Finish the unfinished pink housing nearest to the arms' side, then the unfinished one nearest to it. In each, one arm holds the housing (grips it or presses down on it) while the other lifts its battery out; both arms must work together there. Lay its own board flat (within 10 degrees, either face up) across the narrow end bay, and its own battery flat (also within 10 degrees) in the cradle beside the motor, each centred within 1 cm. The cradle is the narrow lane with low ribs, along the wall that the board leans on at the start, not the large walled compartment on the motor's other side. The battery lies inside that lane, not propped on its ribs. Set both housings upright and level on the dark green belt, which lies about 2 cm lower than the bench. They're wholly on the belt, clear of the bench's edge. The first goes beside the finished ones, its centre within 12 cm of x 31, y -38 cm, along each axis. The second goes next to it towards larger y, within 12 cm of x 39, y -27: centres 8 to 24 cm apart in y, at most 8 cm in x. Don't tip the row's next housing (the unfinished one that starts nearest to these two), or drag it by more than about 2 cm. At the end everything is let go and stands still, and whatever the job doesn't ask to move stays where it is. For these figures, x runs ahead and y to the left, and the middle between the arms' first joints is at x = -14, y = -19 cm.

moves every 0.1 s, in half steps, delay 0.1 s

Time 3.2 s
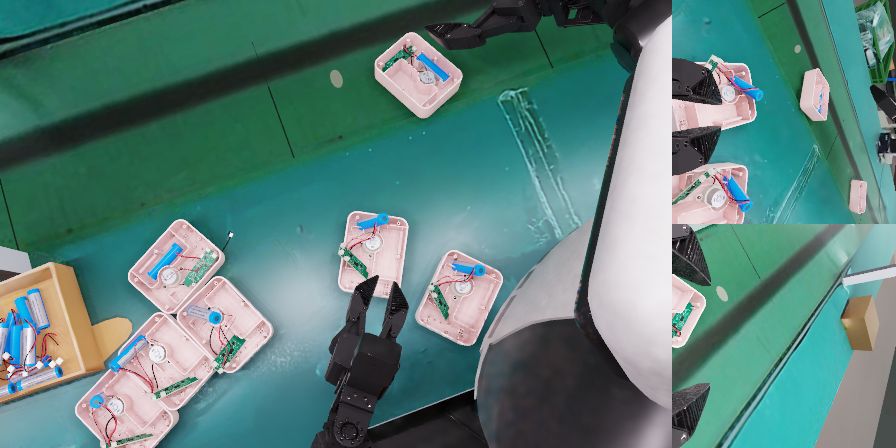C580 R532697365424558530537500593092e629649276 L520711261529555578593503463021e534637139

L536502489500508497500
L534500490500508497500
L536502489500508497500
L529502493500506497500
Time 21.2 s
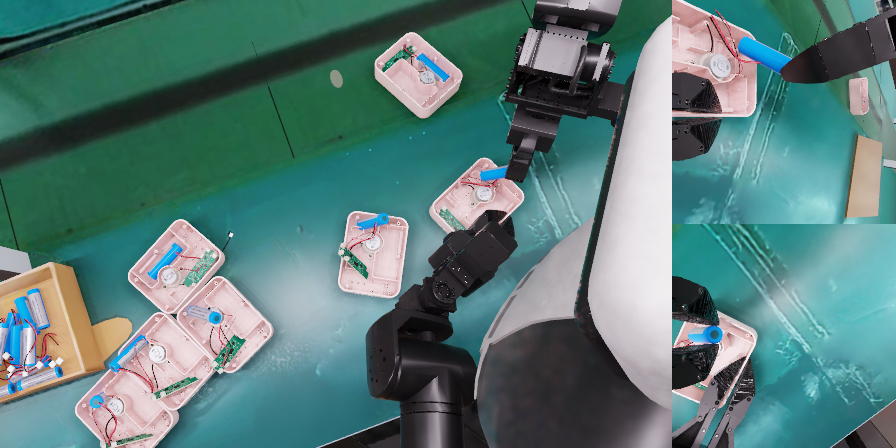C580 R565712303507597478473481406018e621611347 L567730289562553558568500427002e525657173

R483498502503468519490
R482498498503468519490
R486498499502466517490
R485498498502466517490
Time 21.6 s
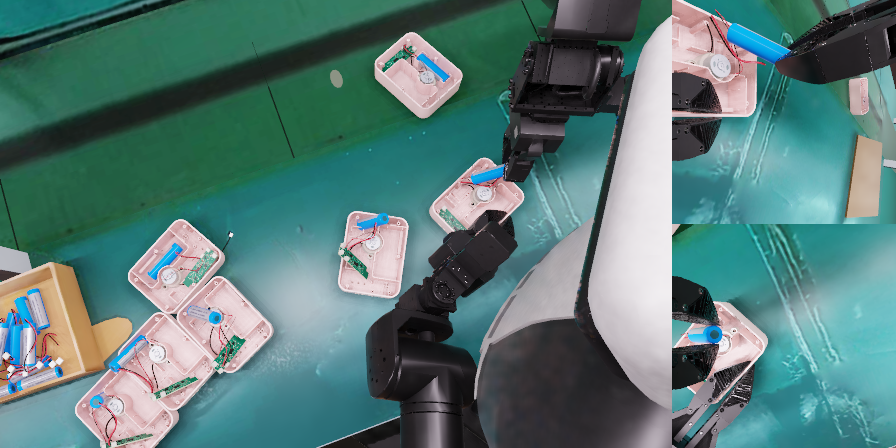C580 R563713303501598481495482402018e620612348 L567730289562553558568500427002e525657173

R483498499503468516490
R485498498502468517490
R483498499503468519490
R492498500503468516490
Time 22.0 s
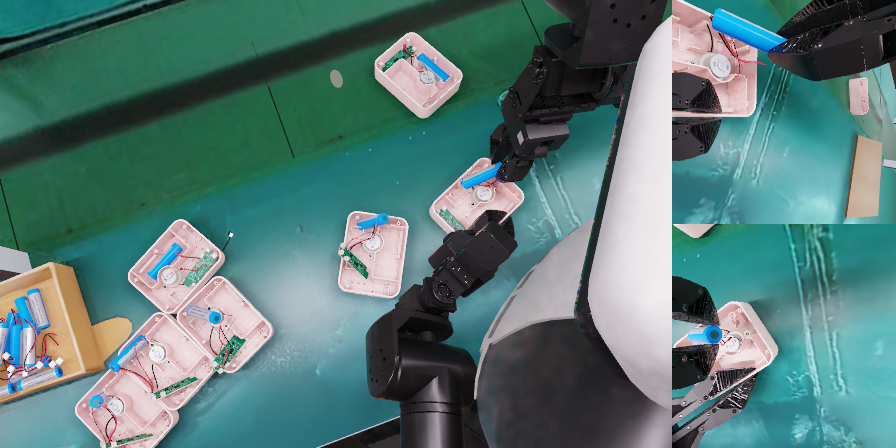C580 R559713304492598483521485403018e621611348 L567730289562553558568500427002e525657173

R495500494502466514490
R494500497503466516490
R492500494502468517490
R495500494502468514490
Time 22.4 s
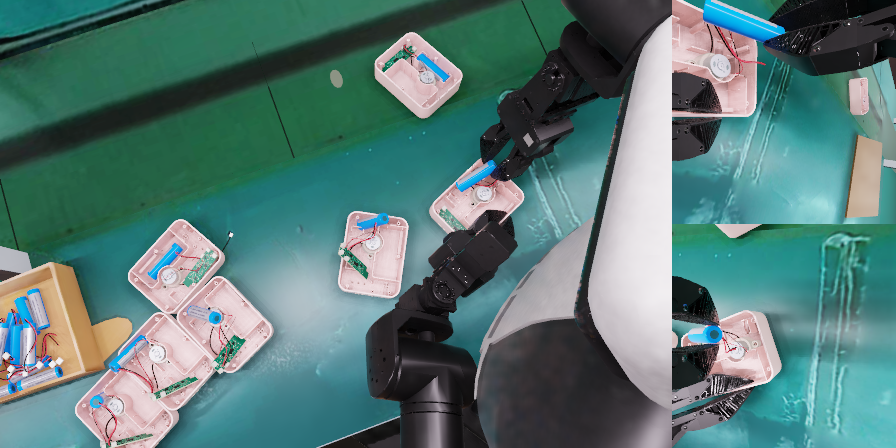C580 R557714305484597484545492411018e623608348 L567730289562553558568500427002e525657173

R496500496502466514490
R493500495502466514490
R502500496501482507490
R505500493
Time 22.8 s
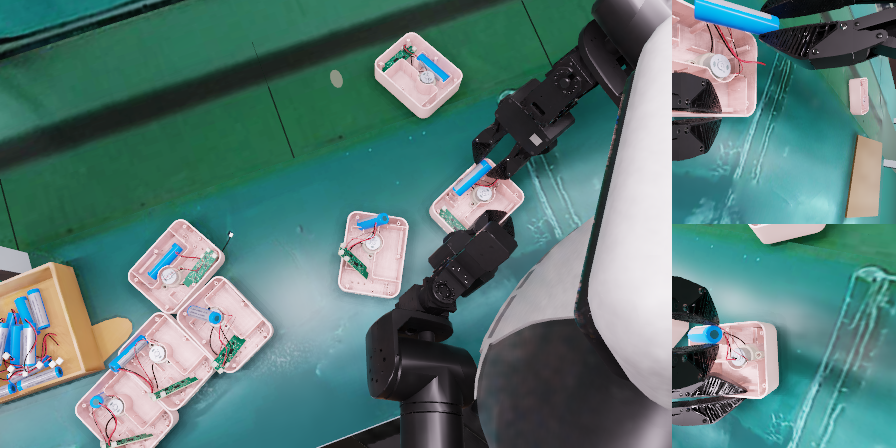C580 R555714305478596481565500424018e626604348 L567730289562553558568500427002e525657173

R502498496
hold
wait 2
R500520500
R501542504
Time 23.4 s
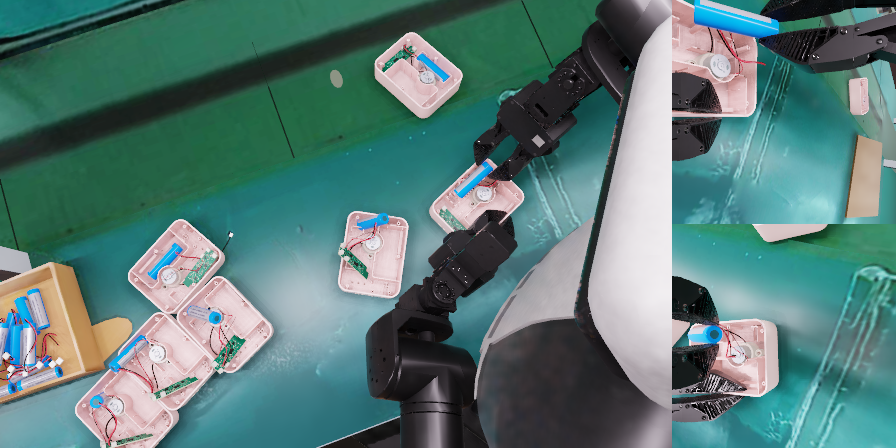C580 R555714304478596481565500424018e627604348 L567730289562553558568500427002e525657173

R506550503
R504548499
R500534494
R497522494
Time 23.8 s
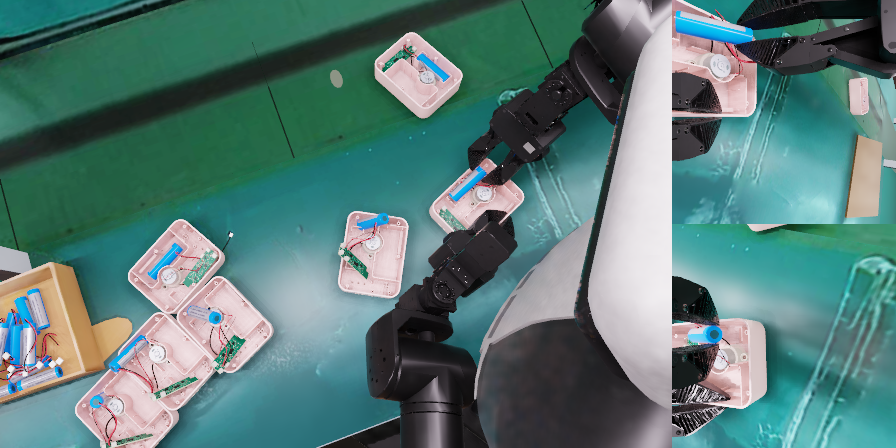C580 R555723305478596481565500424018e625608347 L567730289562553558568500427002e525657173

R497510497
hold
R501500499500500500514
R501498499500500500506
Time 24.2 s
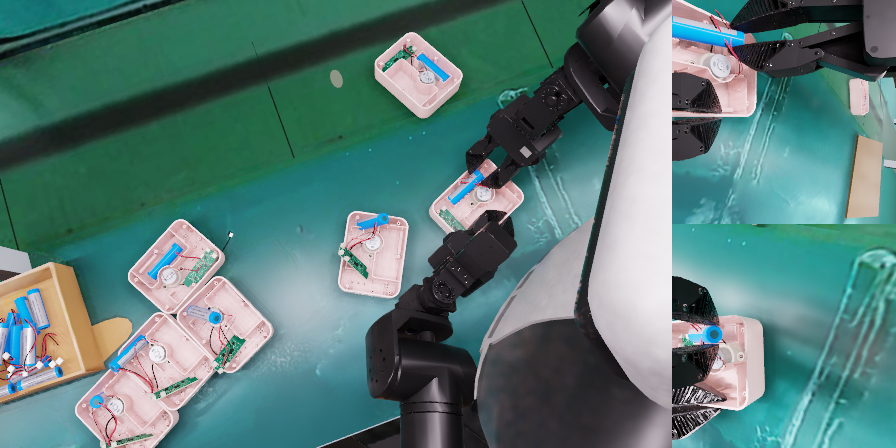C580 R555725304478596481565500424018e624610347 L567730289562553558568500427002e525657173

hold
hold
R500480500
R500460500
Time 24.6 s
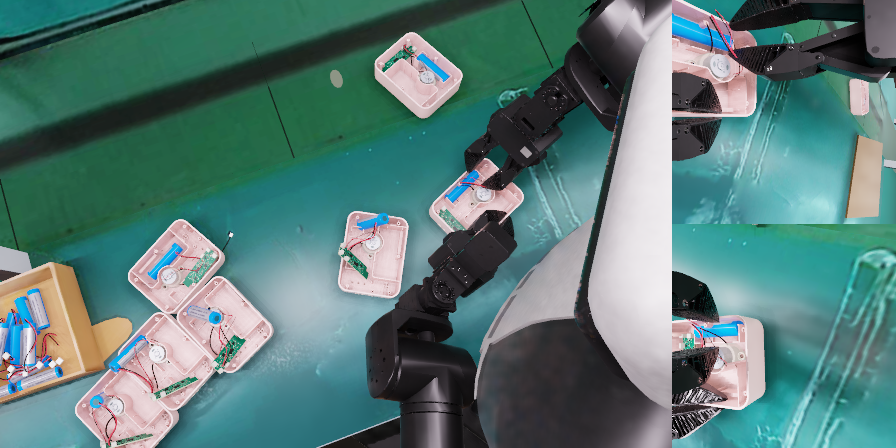C580 R555724304478596481565500424024e625609347 L567730289562553558568500427002e525657173

R494430505
R494412505
R491442505
R490480504
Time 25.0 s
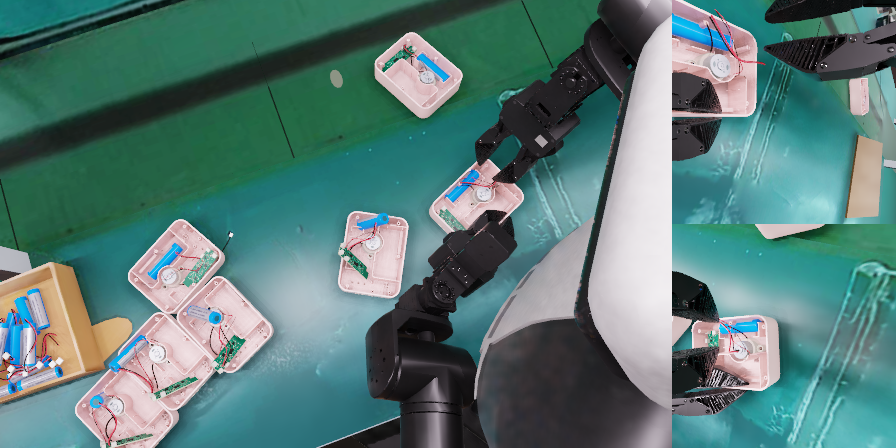C580 R556712304479596480565499424024e627603348 L567730289562553558568500427002e525657173

R497498503
R497498503
R497498503
R497498503
hold
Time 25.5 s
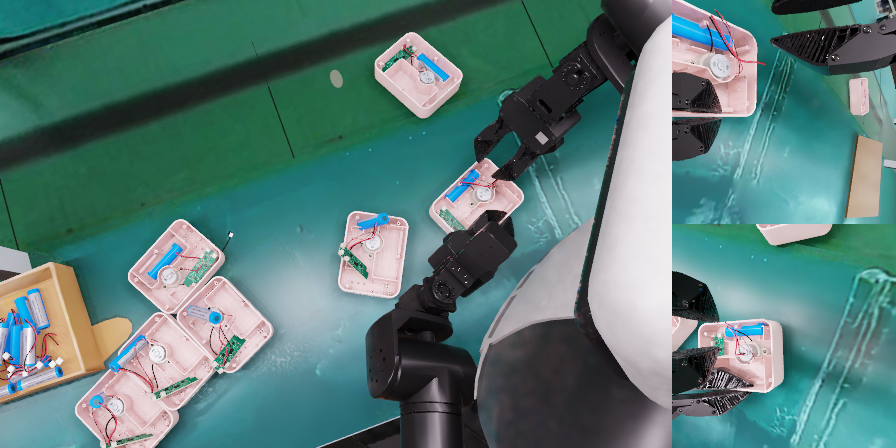C580 R555710304478596481565500424024e627601348 L567730289562553558568500427002e525657173

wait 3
L500500500500500500522
L500500500500500500522
L500502500499500499517
L501502499499500499507
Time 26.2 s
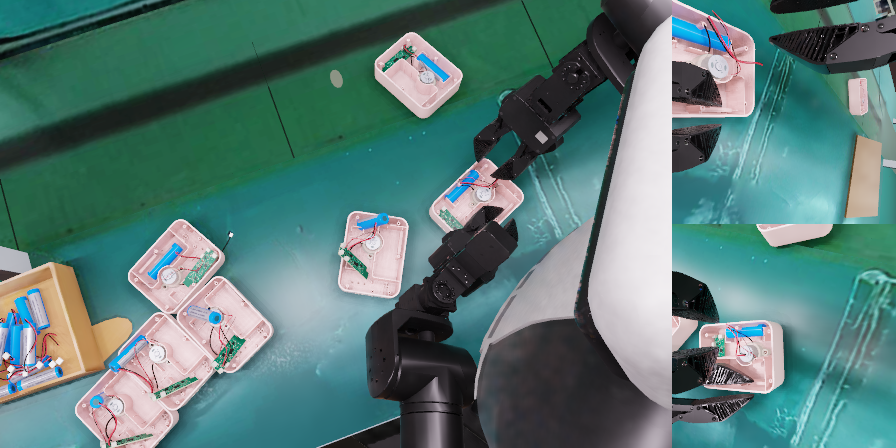C580 R555710304478596481565500424024e627601348 L568729289562553558568500427022e525657173

hold
hold
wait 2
L495486494
L489470491
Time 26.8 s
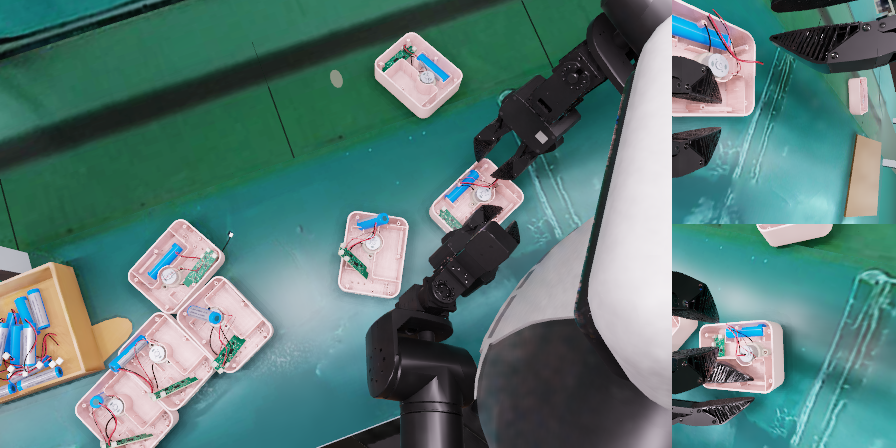C580 R555710304478596481565500424024e627601348 L567729289562553558568500427023e524657173

L476454492
L466448496
L452448506
L445454514
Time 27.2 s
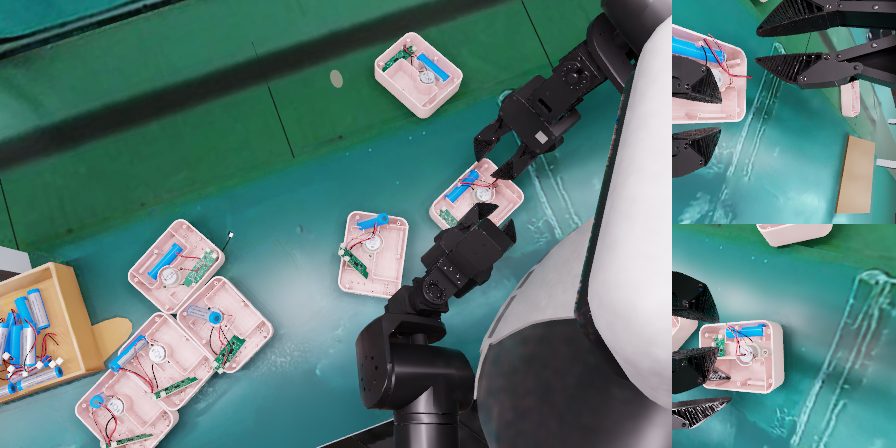C580 R555710304478596481565500424024e627601348 L563720288562553558568499427023e523656169

L454468515
L454466515
L450462513
L454468515
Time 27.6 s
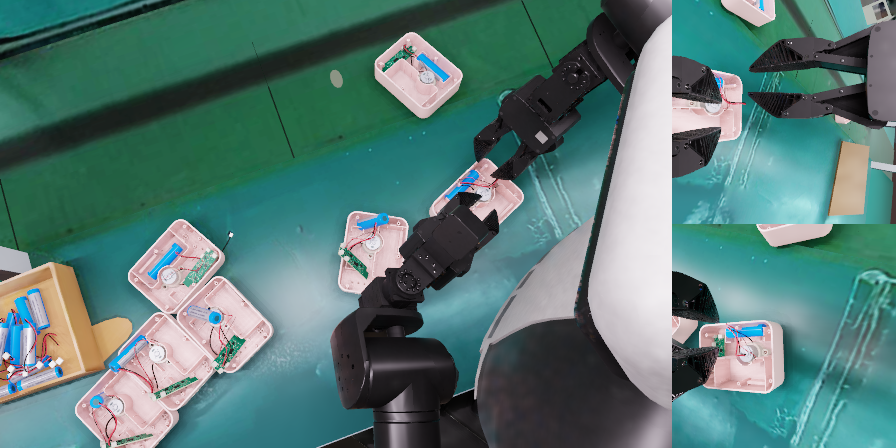C580 R555710304478596481565500424024e627601348 L554712291563553557568499427023e519656170

L459482508
L459490499
L439488501
L428486501
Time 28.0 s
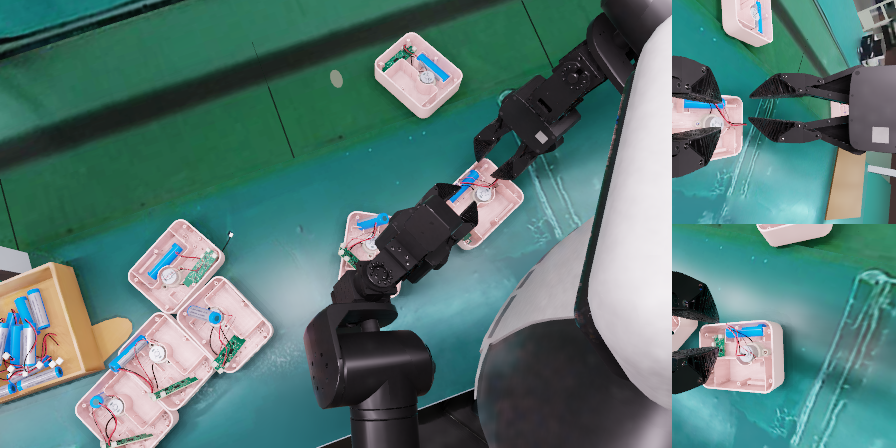C580 R555710304478596481565500424024e627601348 L545708292563552558568499427023e515656171

L442490501
L443492500
L438488500
L436490501
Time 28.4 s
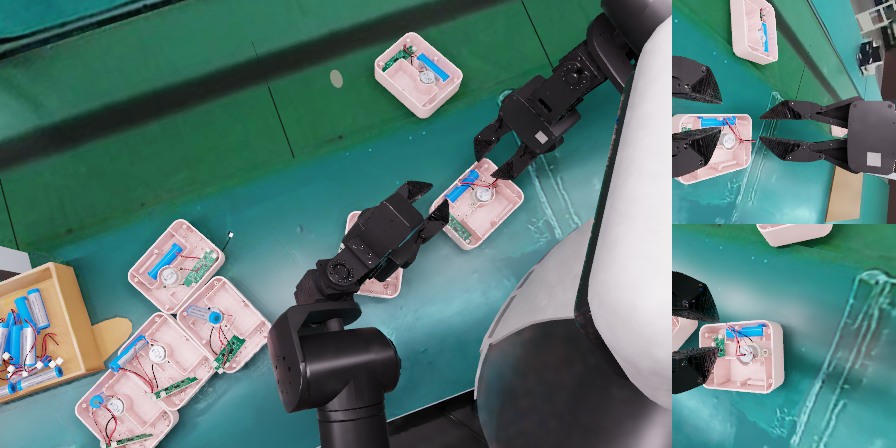C580 R555710304478596481565500424024e627602348 L534705293563552558568499427023e511655172

R477500486500500503500 L466496501
R456500475500500506500 L493500498
R463498477
R474496483500498503500
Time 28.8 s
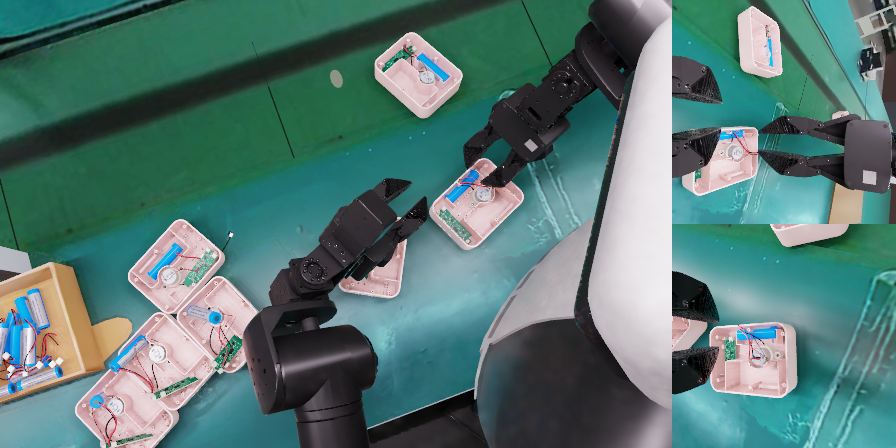C580 R550710301476595481565501424024e624606348 L528704293562553558568500427023e508655172

R474496480499498501500
R469492474497496503500
R477494480
R482496484496498501500
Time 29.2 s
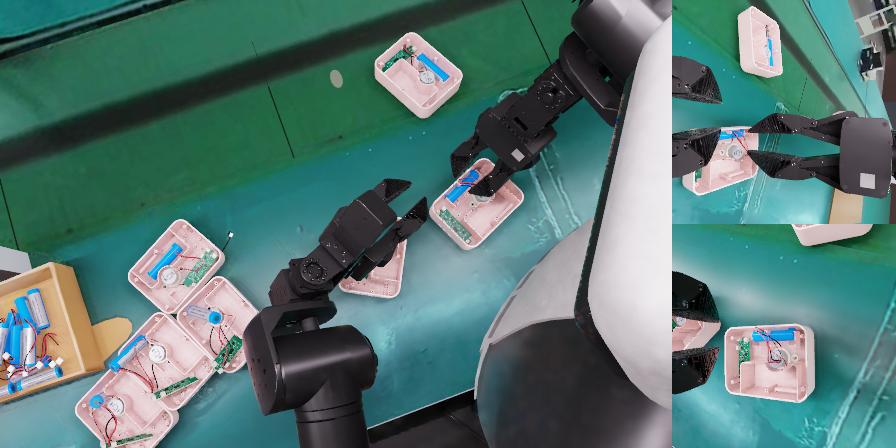C580 R545709297476595479567501426024e619611348 L528704293562553558568500427023e508655172

R485496487
R486498491
R486498491
R486498491499498501500
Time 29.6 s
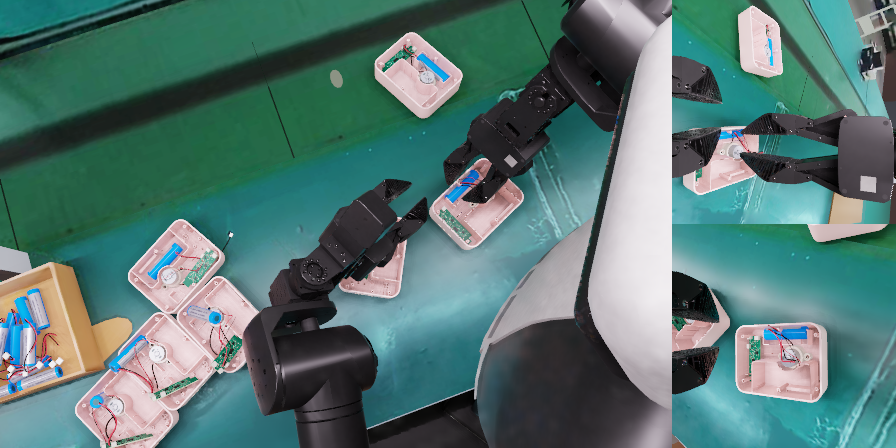C580 R543708295476594477567500426024e617613348 L528704293562553558568500427023e507655172

R488498492
R493500495
R497502497
hold
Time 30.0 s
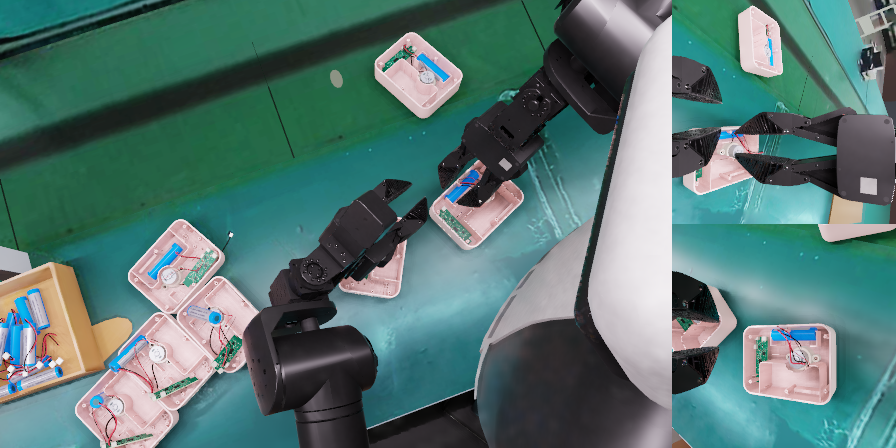C580 R541708293475594477568500427024e616614348 L528704293562553558568500427023e507655172

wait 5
R519510491
R535520482
R557528470
R564530466
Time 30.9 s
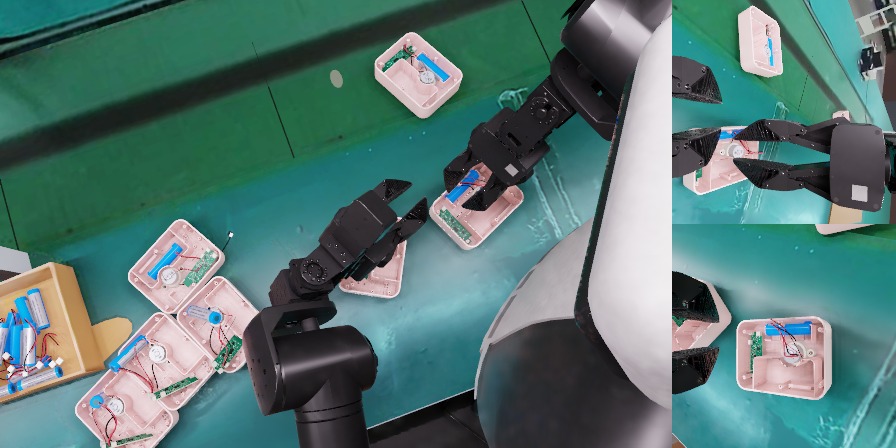C580 R545711291474594478568501426024e618614347 L528704293562553558568500427023e507655172

R562528468
R557534467
R553538469499498499500
R548534475
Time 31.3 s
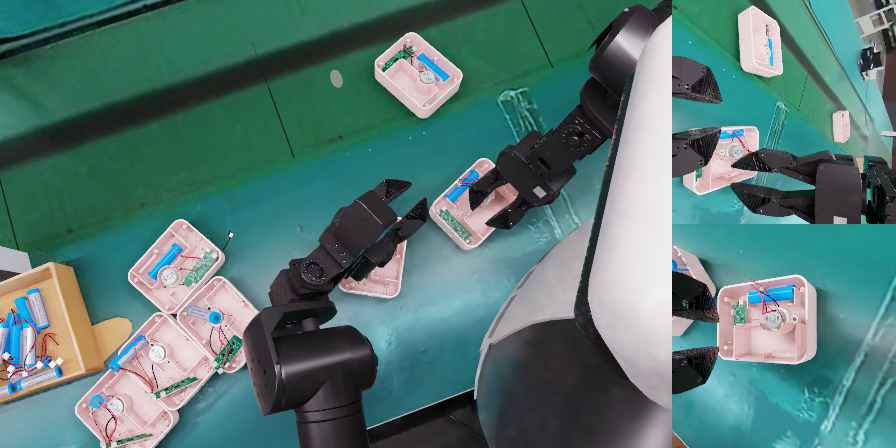C580 R554717286474594477568501427024e623614346 L528704293562553558568500427023e507655172

R529534482
R512534489
R506530489
R505522493
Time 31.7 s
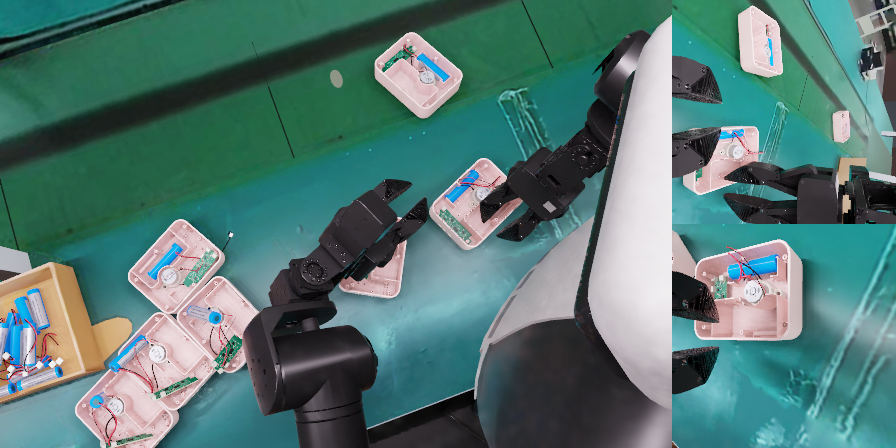C580 R559724283475594477568500427024e624616344 L528704293562553558568500427023e507655172

R503518494
R500518494
R500516494
R500514494
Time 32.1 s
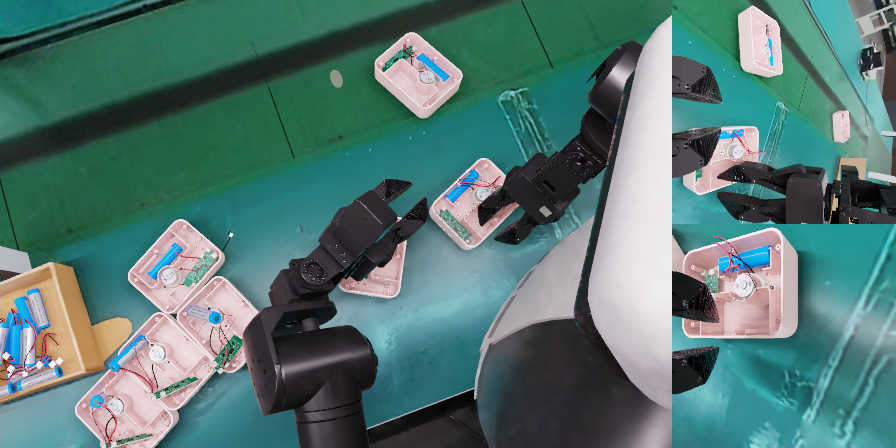C580 R559727283475594477568500427024e623618343 L528704293562553558568500427023e507655172

R502512496
R502510493
R500510494
R502506496499498501476
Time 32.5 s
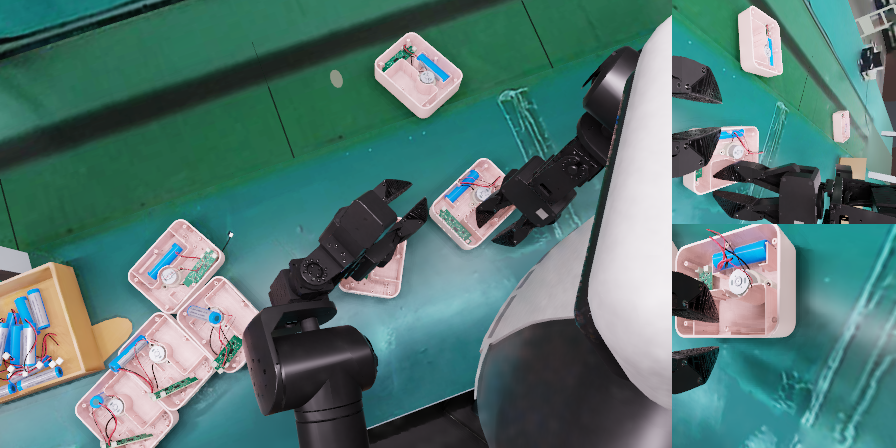C580 R559730282475594477568500427024e622619343 L528704293562553558568500427023e507655172

R503502497500498500476
R504502499499500499485
hold
hold
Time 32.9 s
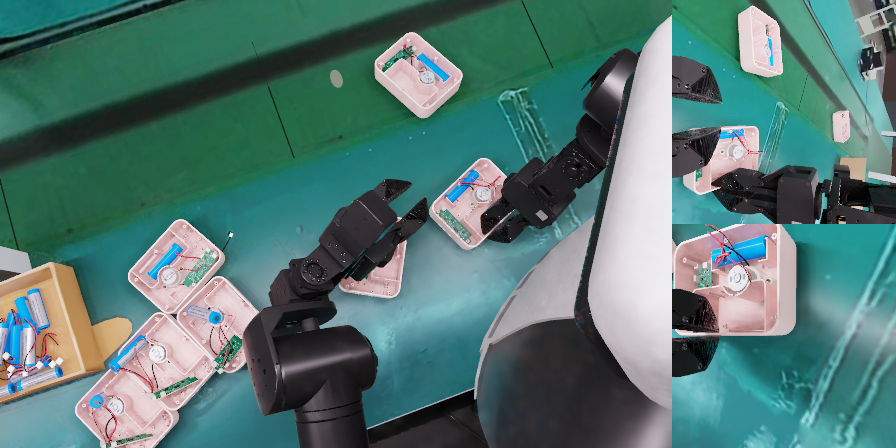C580 R559730282475594476569500427002e622620343 L528704293562553558568500427023e507655172

hold
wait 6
R487484509 L489494485
R472468520 L479486471
R449468536 L468482462
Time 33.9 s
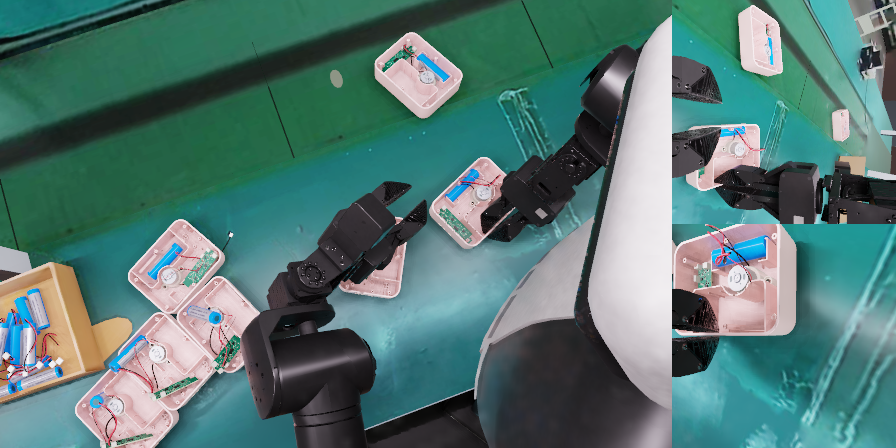C580 R558728284476594476569499427002e621619344 L526703290562553558568500427023e507654170

R437478544 L465480459
R437486546 L465480459
R438482545 L479488476
R438478545 L492496494
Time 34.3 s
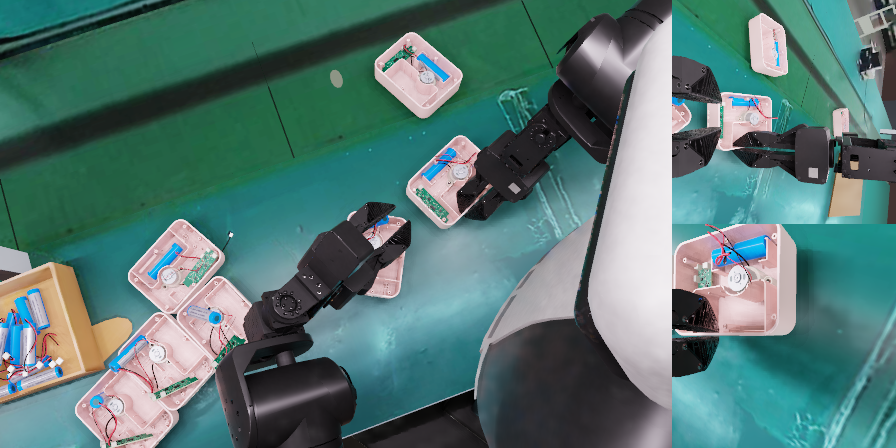C580 R548725291476594476569499427002e617617346 L521699283562553558568500427023e505651164

R438476545
R443466544
R446458541
R447456540
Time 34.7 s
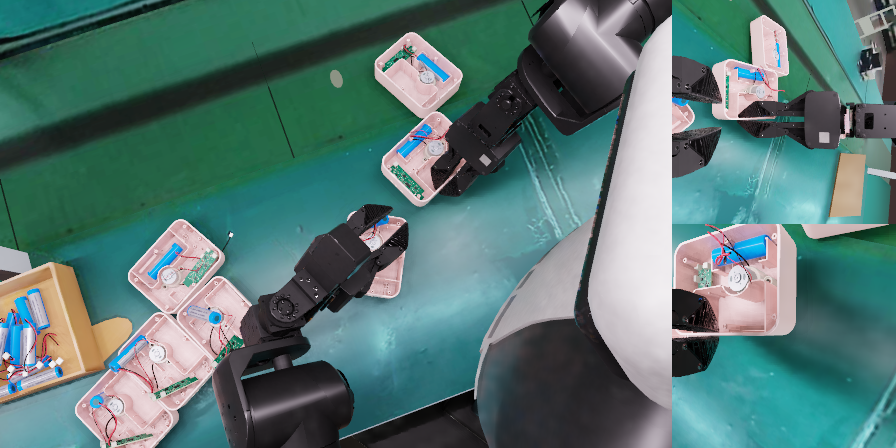C580 R538719299476594476569498427002e612616348 L520699283562553558568500427023e504651163

R443470541
R440486547
R438492551
R438494551
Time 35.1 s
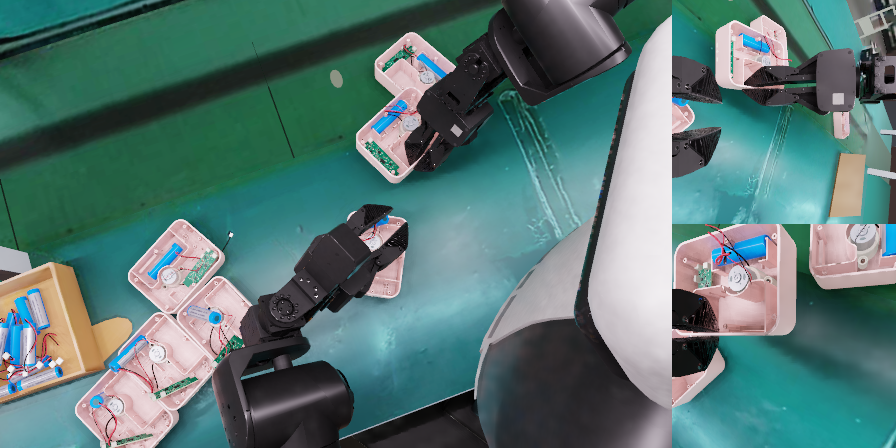C580 R527715307476594476569499427002e607614351 L520699283562553558568500427023e504651163

R438496548
R441498545
R441498545
R442500547
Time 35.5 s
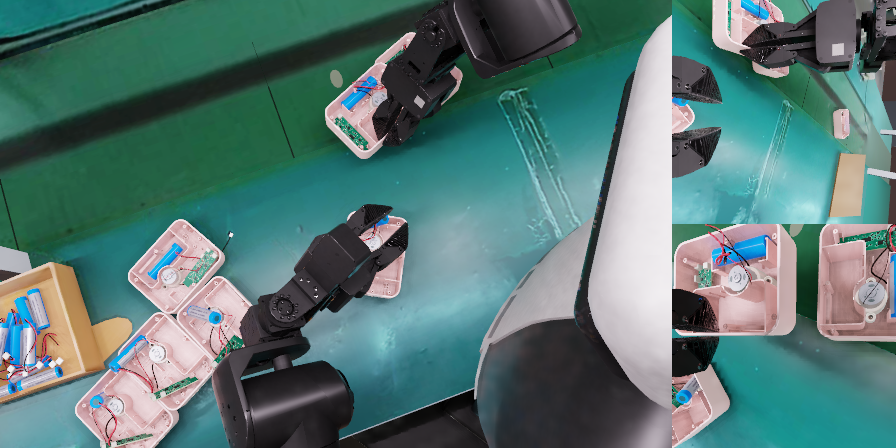C580 R515714317476594476569499427002e600615352 L520699283562553558568500427023e504651163

R442502547
R442510547
R444518545
R447520546
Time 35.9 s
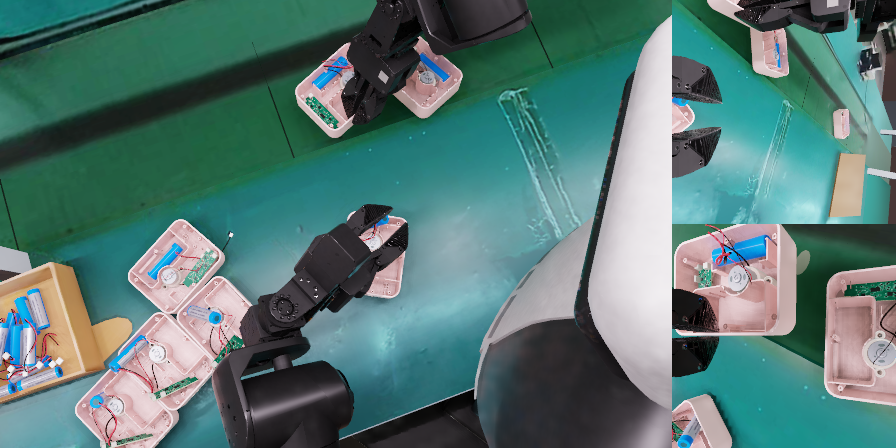C580 R504716326475594476569499427002e592615352 L520699283562553558568500427023e504651163

R453526540
R459528535
R468528527
R473522524
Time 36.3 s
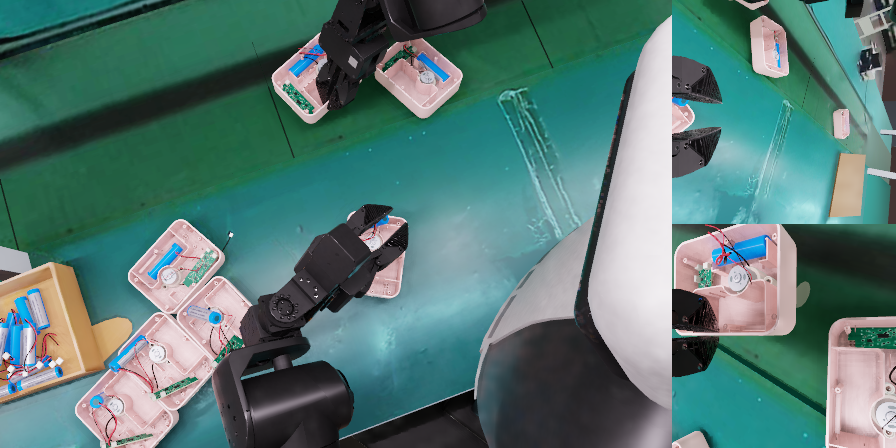C580 R495721333475594476569499427002e583618350 L520699283562553558568500427023e504651163

R484510512
R491512508
R493518504
R494520505
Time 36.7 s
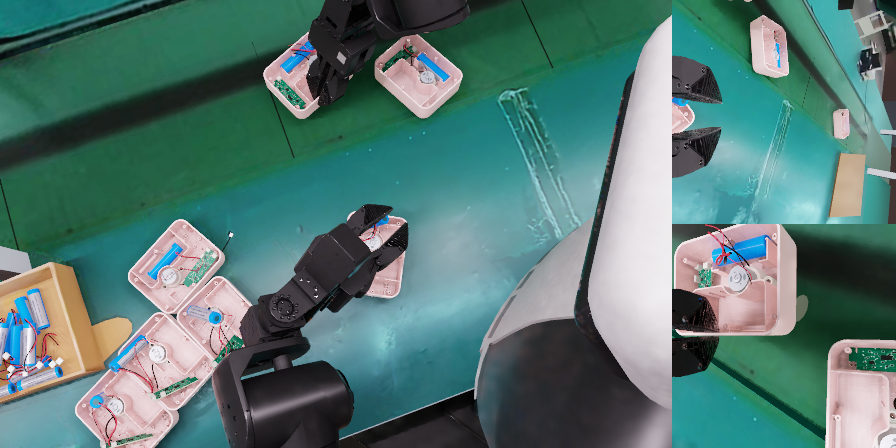C580 R491724336475594476568500427002e579619348 L520699283562553558568500427023e504651163

R497516503
R496514501
R494514503
R496514501
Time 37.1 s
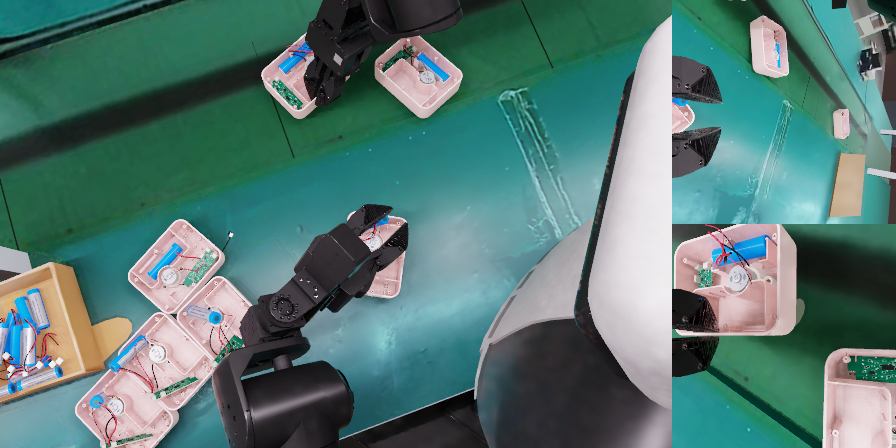C580 R490728337475594476568500427002e577620347 L520699283562553558568500427023e504651163

R497512503
R499508501
R500502500
R500500497
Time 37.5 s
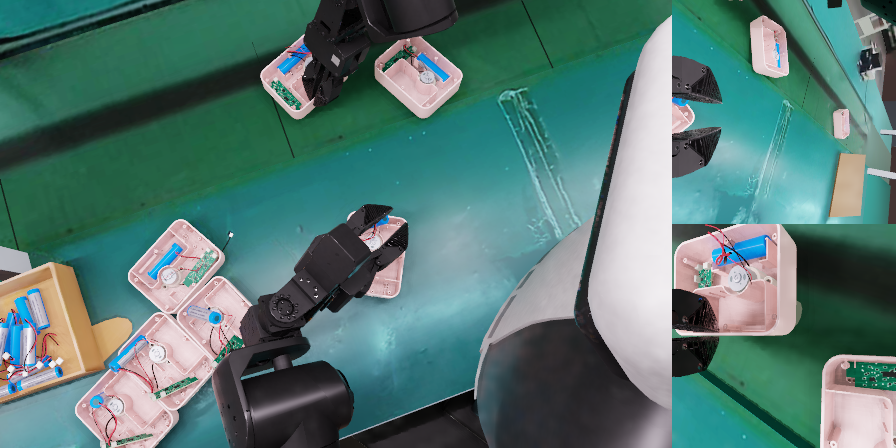C580 R490730338475594476568500427002e576621346 L520699283562553558568500427023e504651163

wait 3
R500512497
R500526497
R503528500
R503520503
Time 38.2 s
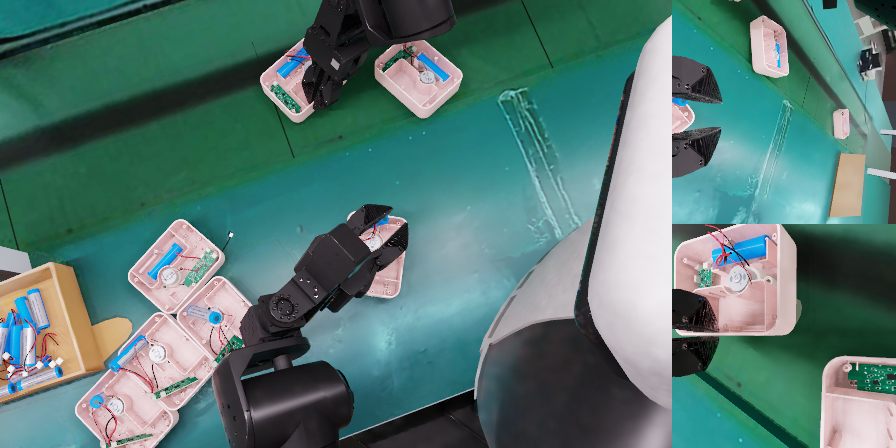C580 R489732337475594476569499427002e575622346 L520699283562553558568500427023e504651163

R500508503
hold
R499502501500500500522
R499502501500500500522
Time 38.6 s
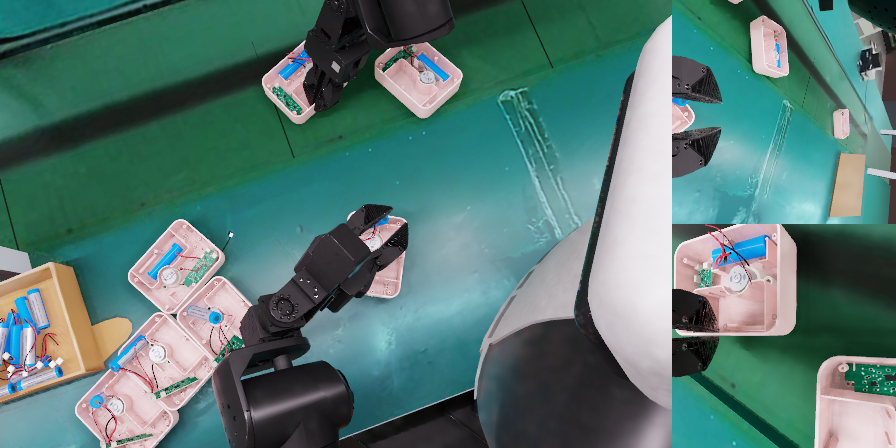C580 R489734337475594476569499427003e575623345 L520699283562553558568500427023e504651163

R501502501500500500517
R501500501500500500507
hold
hold
